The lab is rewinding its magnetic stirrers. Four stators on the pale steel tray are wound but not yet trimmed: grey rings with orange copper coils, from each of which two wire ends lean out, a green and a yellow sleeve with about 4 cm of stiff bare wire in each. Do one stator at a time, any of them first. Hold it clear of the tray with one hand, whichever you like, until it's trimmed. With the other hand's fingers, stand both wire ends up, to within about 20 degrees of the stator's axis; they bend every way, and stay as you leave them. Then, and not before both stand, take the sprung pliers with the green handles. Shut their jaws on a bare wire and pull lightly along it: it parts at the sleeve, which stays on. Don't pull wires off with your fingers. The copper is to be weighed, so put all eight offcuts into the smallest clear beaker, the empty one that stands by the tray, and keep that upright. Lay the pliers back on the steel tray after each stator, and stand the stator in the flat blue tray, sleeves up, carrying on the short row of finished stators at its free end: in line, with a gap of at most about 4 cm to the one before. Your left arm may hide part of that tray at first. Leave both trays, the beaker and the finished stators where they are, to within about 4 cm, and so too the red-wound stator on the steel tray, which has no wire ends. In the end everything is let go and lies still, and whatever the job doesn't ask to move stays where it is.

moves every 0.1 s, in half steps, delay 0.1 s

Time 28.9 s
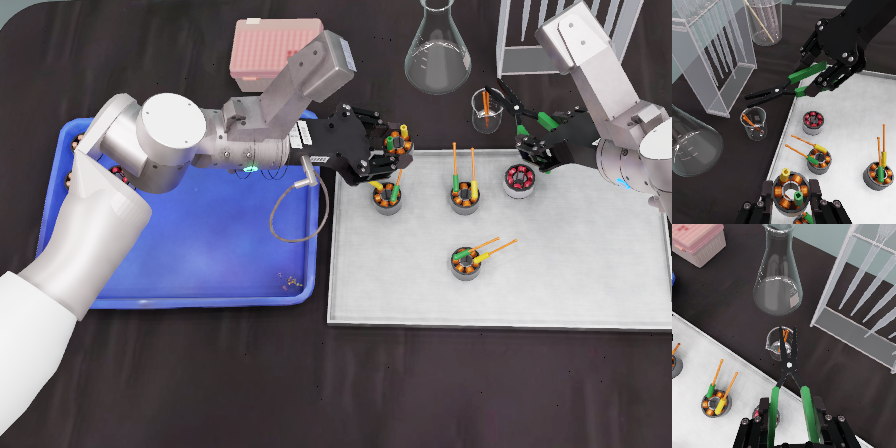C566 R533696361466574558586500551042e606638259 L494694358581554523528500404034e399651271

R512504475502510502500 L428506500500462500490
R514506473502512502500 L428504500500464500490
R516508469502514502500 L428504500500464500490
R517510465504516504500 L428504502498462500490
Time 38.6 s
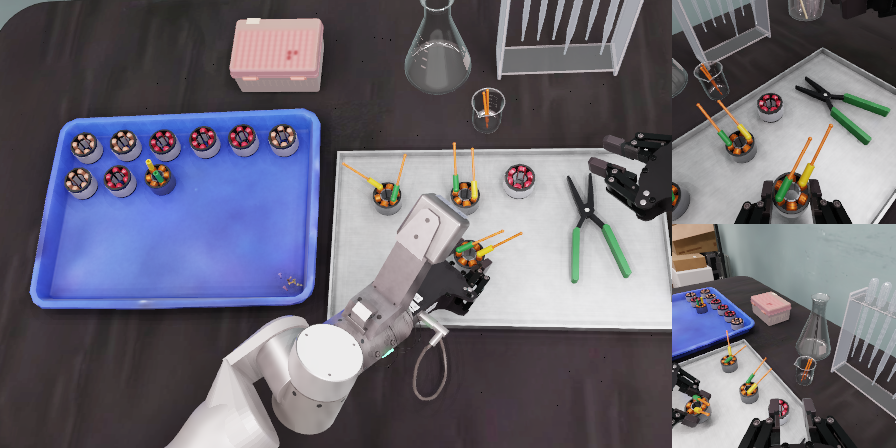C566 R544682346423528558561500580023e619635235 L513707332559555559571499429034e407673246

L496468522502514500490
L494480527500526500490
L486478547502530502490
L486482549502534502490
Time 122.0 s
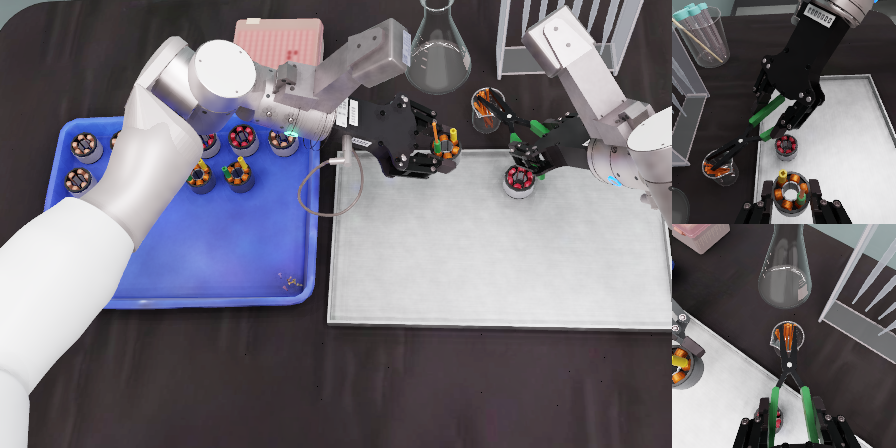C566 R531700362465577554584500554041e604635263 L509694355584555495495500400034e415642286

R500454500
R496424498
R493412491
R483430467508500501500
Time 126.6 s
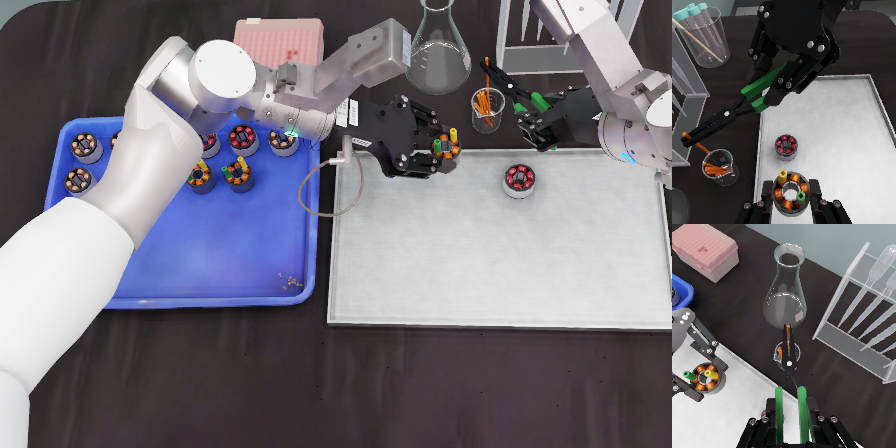C566 R530685361464574557584500554029e606633262 L509694355584555495495500400034e415642286

R502520502496500498490
R502520502
R502520502496500498490
R502518502
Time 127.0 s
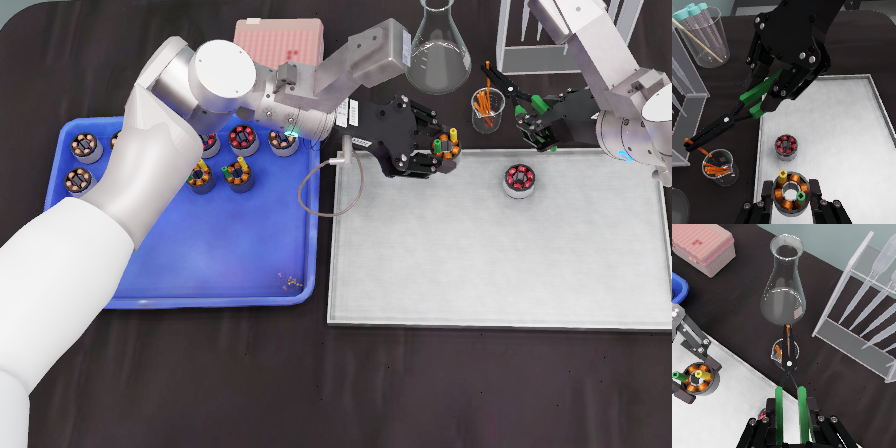C566 R531688362465576555584500554029e605633263 L509694355584555495495500400034e415642286

R502518500
R500512500
R500510498
R500506498
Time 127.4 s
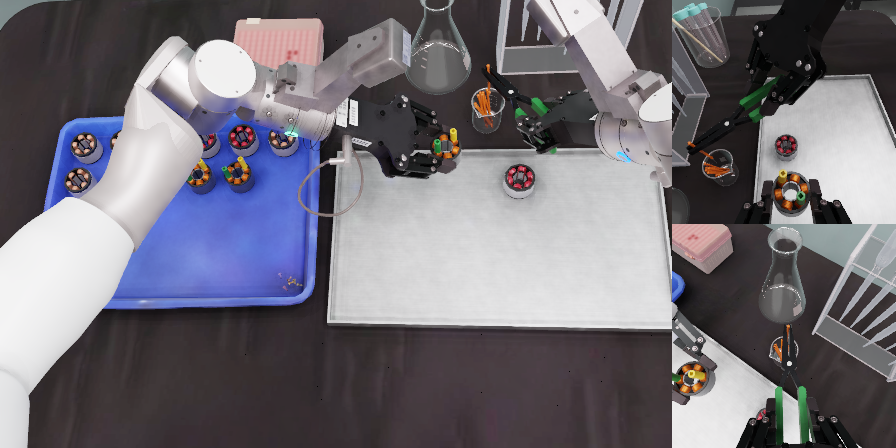C566 R531690363465576555584500554029e604633263 L509694355584555495495500400034e415642286

R500506498
R500506498
R500506498
R500504498
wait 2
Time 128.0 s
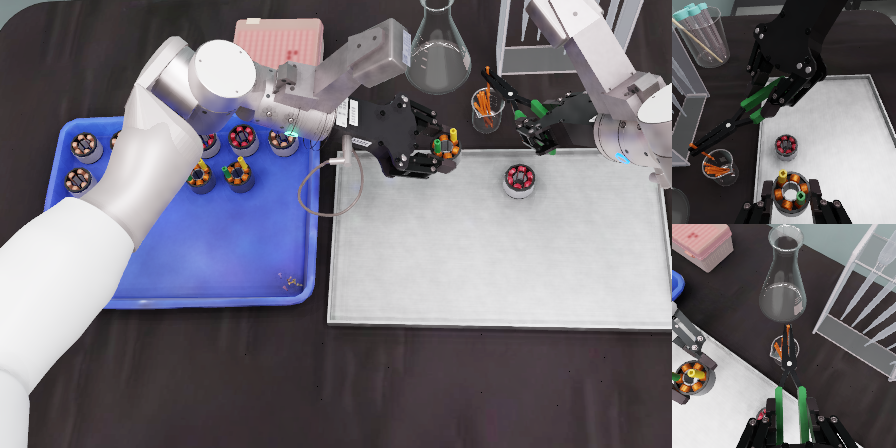C566 R531690363465576554584500554029e604634263 L509694355584555495495500400034e415642286

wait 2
R500520500
R502538500
R502552496502500502490
R502552496
R504536494500500500514
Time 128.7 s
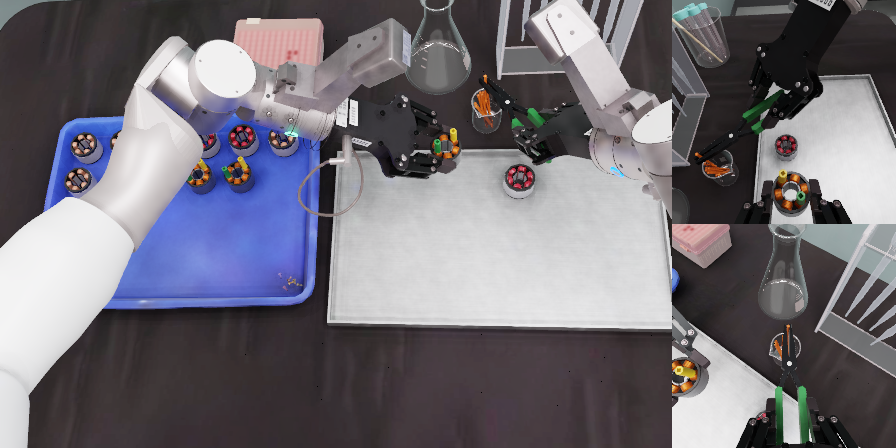C566 R531697363464575556584500554029e604636263 L509694355584555495495500400034e415642286

R504514498500500500508
R500498500500500502506
hold
hold
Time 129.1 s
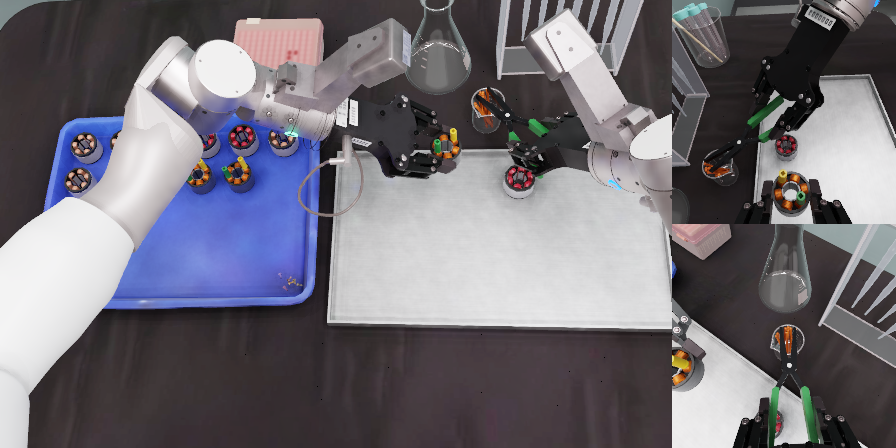C566 R531700362464575556584500554041e604637262 L509694355584555495495500400034e415643285

hold
R504490498500502500506 L490500503500494500490
R504482496 L480500504500484500490
R504474496502502500500 L466500505500472500490
R504472498 L460502501500466498490
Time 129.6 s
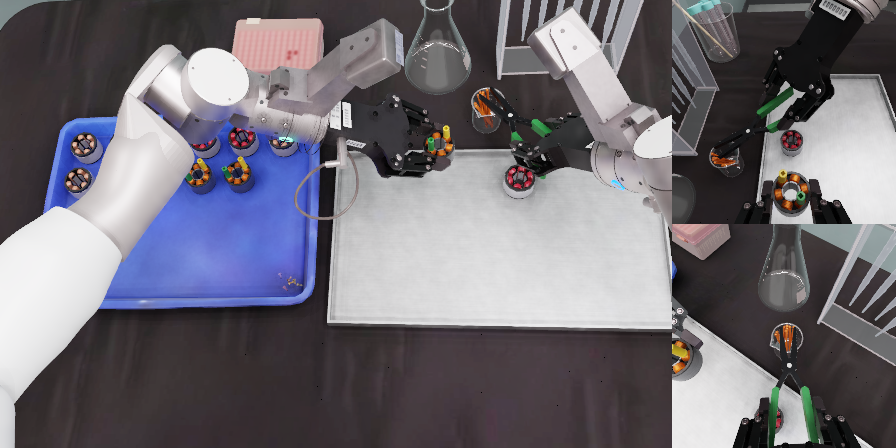C566 R531699361464575556584500554041e605637261 L507694356583555503504500400034e410644283

R507480489502508502500 L456502500500464498490
R513490483504512502500 L454504500500464500490
R514502473504512502500 L454502500500464500490
R516506471502512502500 L454502500500462498490
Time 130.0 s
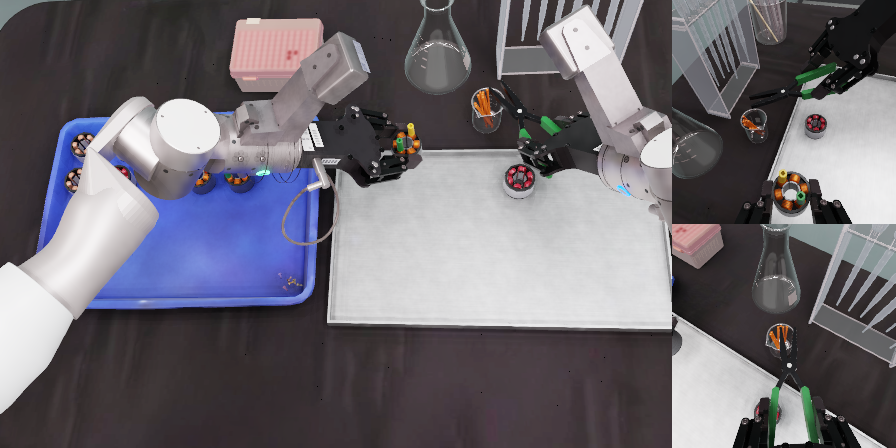C566 R533695359467573560588500548041e607637258 L497695358579555526531500405034e398648273

R518508468502514502500 L456502500500462498490
R519508466504518502500 L456504498500462500490
R519512460504518502500 L456502500500464500490
R519514458504516504500 L456502500498464498490
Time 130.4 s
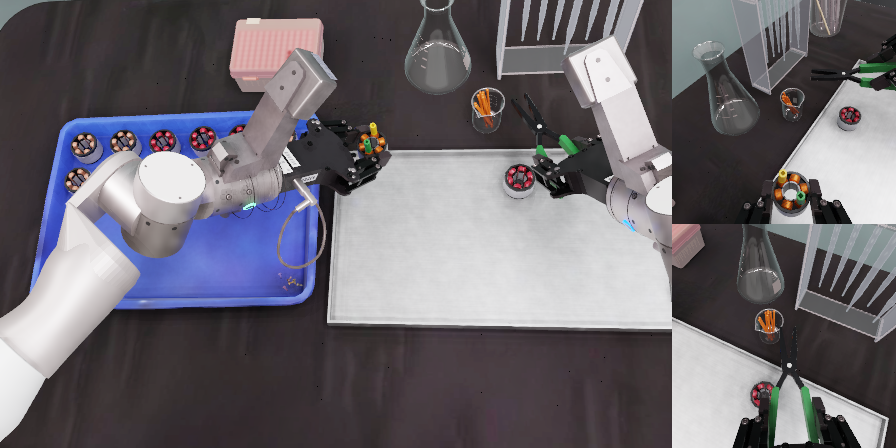C566 R537696353474571566593499537041e610638252 L488695359569555548556501417034e391651263

R521514460504518504500 L456502502498462498490
R523514460504518502500 L456504500500462500490
R519512460504518502500 L456504500500462500490
R519514460502518502500 L456504502500462498490
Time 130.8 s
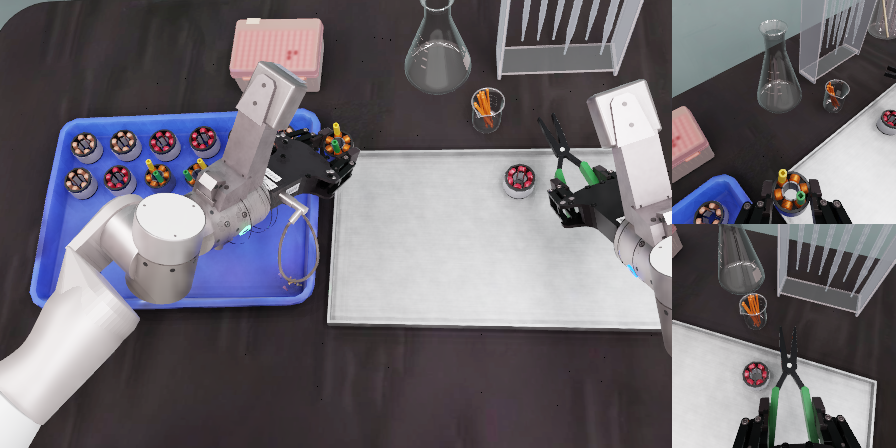C566 R542698346482567572597500525041e613640246 L477696361553555565578501437034e389656256

R515522463502514500500 L460502501500462498490
R514528469502512500500e500520478 L458502501500462498490e514526481
R514530471502512500500e498522480 L460502501500464498490e519526484
R514530471502514502500 L458502503500462500490
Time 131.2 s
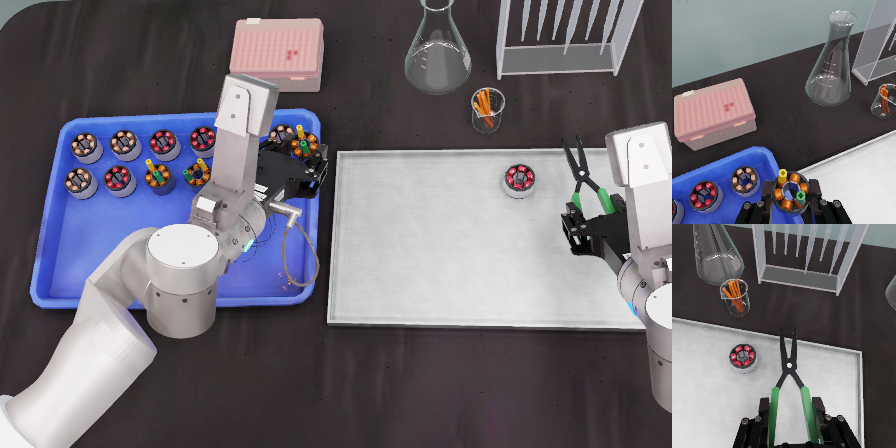C566 R546702340490565575599500514041e614642242 L467697362532554578592501462034e392661251

R506548475502510500500 L460504501500462498490
R503570482 L464506501500464498490
R501562490 L470530502498472498490
R500542494 L480554502498480498490
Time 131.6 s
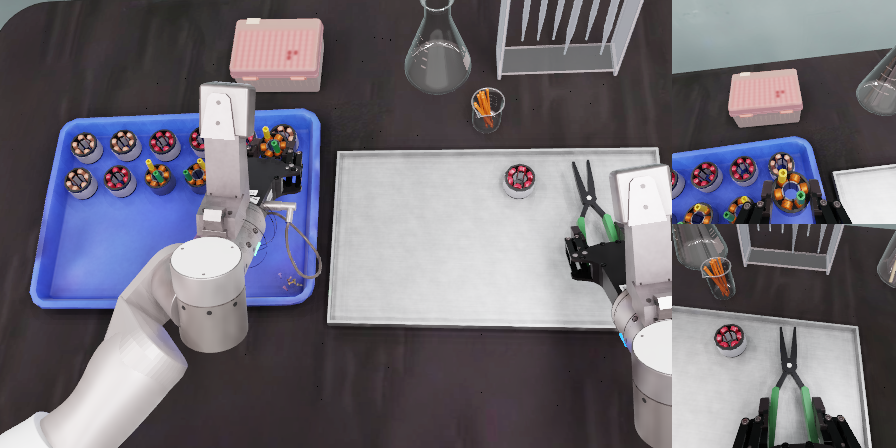C566 R548711337494564577600500508041e613646240 L459698363511554583599501487034e398667248

R498516500500502500517 L486572499498490500490
R498508498500500502517 L498578496
R498502500500500502509 L498552496
L498534498
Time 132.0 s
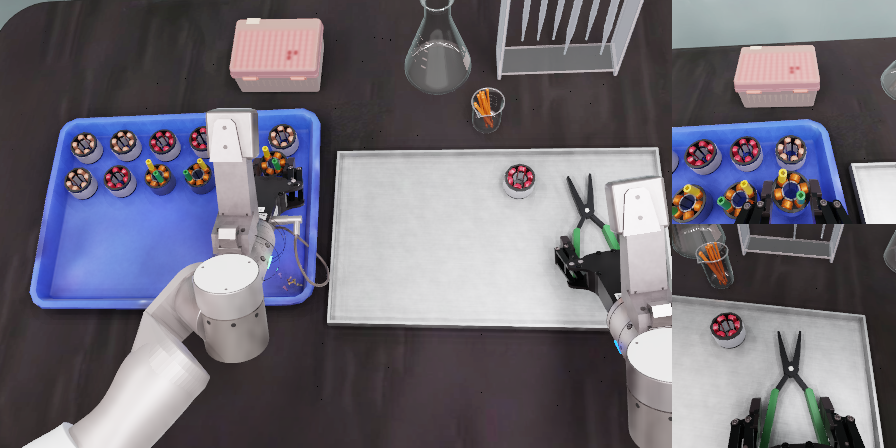C566 R547715336494564576600501508057e612648240 L456710363506555584600500493034e401670246

L500526502
L502520498500498500514
L502508498500498500507
L502502500500500500505
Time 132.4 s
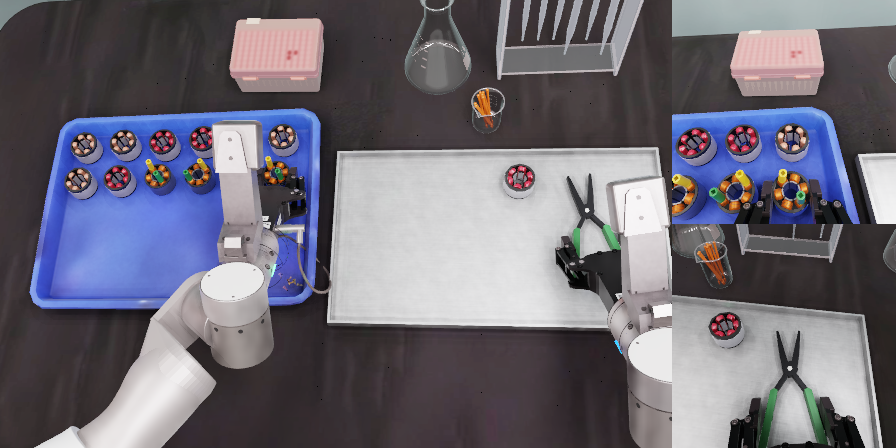C566 R547715336494564576600500507057e612647240 L456714363505555584600500494038e402671246

hold
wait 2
R500474498 L500486500
R500448498 L500474500
R501416492504500500510 L498454500
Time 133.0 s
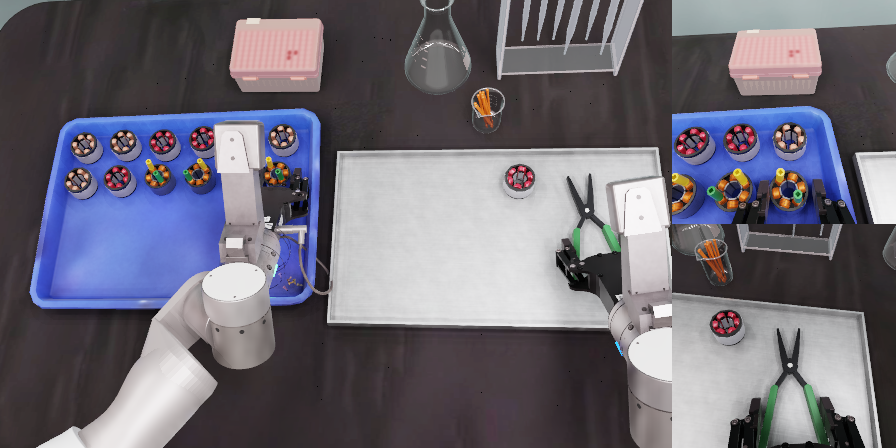C566 R547713335494565576600500507057e612646239 L457714362505555583600500494041e402671246

R505400482504500500510 L498442500
R502414480502498500512 L497440490502500500512
R501432488504500500507 L496446478502500500512
R502464494 L498460474500500500519
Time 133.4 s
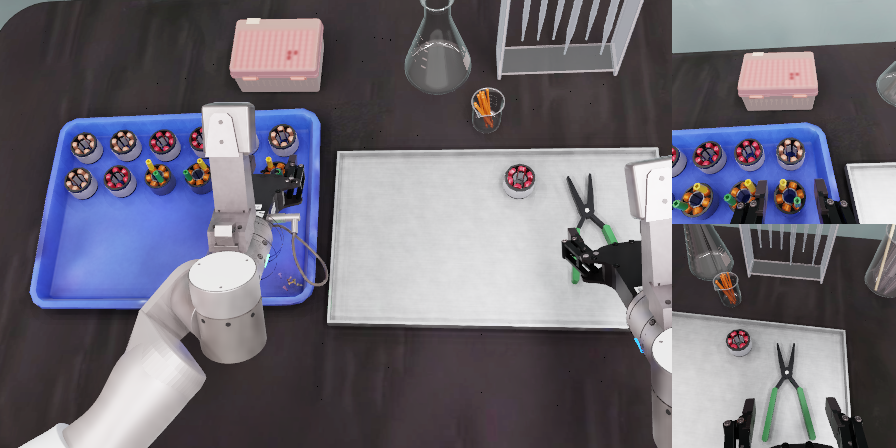C566 R548697332494565576600500507069e616641237 L456703361505555584600500494047e400670246

R500484500 L500468478500500500513
R502494502 L499474484502500500508
R500494502 L497482488
R500496502 L497486488500500500510
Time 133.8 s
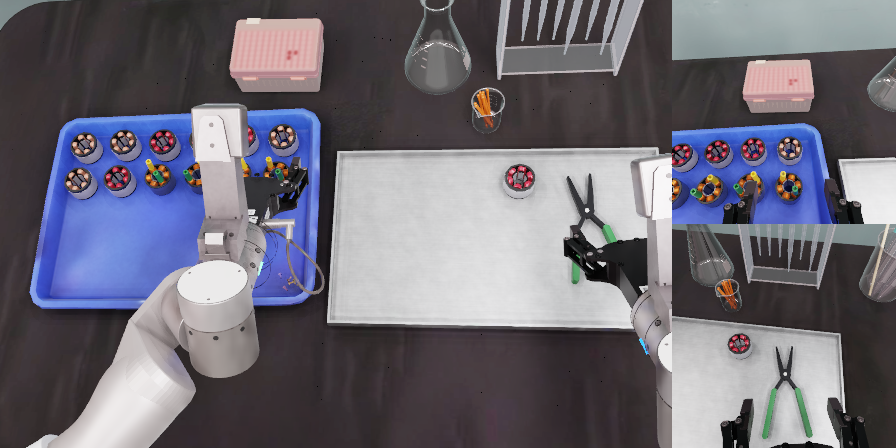C566 R548694331495564576600500507071e617639237 L456697357505554584600500494063e398669244

R500496500 L497488490498500500509
L497486492500500500506
L497486492
L497488490
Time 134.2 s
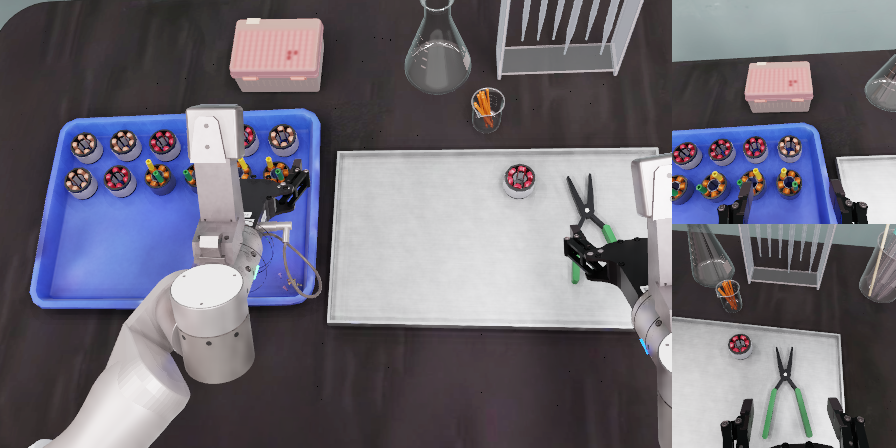C566 R548694331495564577600500507071e617639237 L456695355505554584600500494071e398669243

L497492492
L498496496
hold
hold
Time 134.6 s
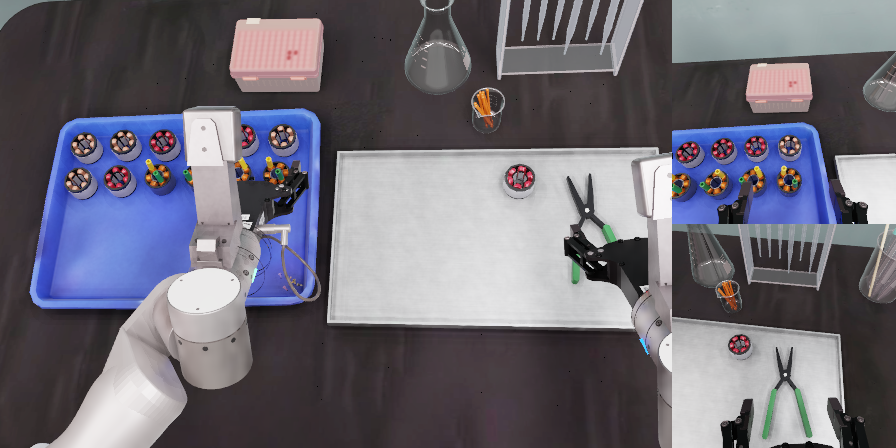C566 R548694331495564577600500507071e617639237 L456693354505554584600500493072e397669243

hold
hold
hold
hold
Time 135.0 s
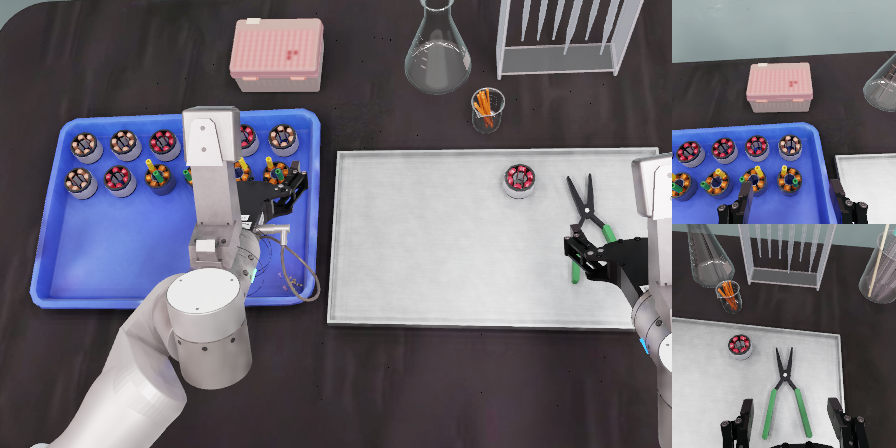C566 R548694331495564577600500507071e617639237 L456693354505554584600500494072e397669243

hold
hold
hold
hold
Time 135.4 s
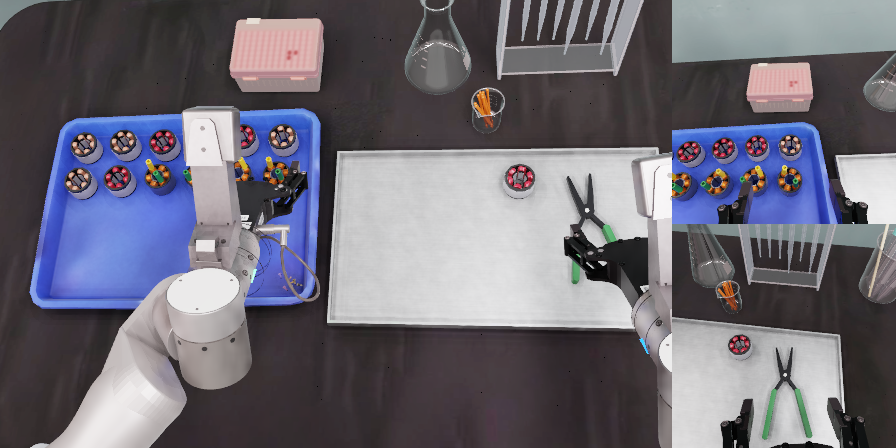C566 R548694331495564577600500507071e617639237 L456693354505554584600500494072e397669243

hold
hold
hold
hold
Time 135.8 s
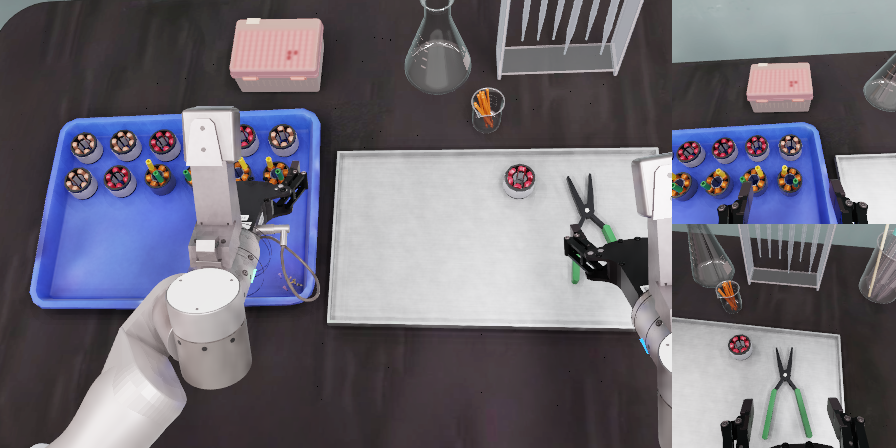C566 R548694331495564577600500507071e617639237 L456693354505554584600500494072e397669243

done
